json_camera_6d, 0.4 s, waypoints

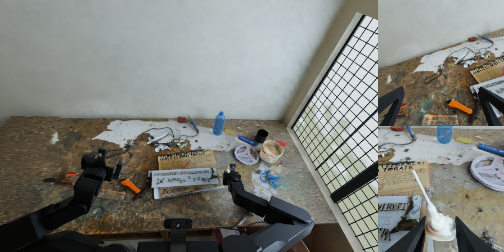R 243 292 1118, -6 -24 97, 100 0 6, 38. L -341 135 748, -3 -42 91, 94 30 17, 99. Camera 1095, 4 -70 -71
{"right": {"position": [0.243, 0.292, 1.118], "rotation": [0.009, -0.971, -0.238, 0.998, -0.005, 0.057], "gripper": 0.038}, "left": {"position": [-0.341, 0.135, 0.748], "rotation": [0.344, -0.859, -0.380, 0.938, 0.300, 0.172], "gripper": 0.099}}

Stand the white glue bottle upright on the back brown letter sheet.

{"right": {"position": [0.090, 0.236, 1.166], "rotation": [-0.013, -0.972, -0.235, 0.995, -0.035, 0.090], "gripper": 0.034}, "left": {"position": [-0.341, 0.135, 0.748], "rotation": [0.345, -0.858, -0.380, 0.938, 0.301, 0.172], "gripper": 0.099}}
